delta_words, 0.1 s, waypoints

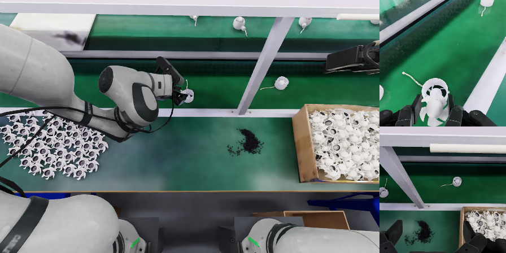R 330 304 278, 0 86 52, 100 1 -2, 89. L -21 655 461, 54 73 41, 60 1 -80, 43. Camera 720, 2 90 43, 100 -2 0

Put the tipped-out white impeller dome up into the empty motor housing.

R open 1 L left 3 down 4 away 1 ccw 1 tipright 1 close 40
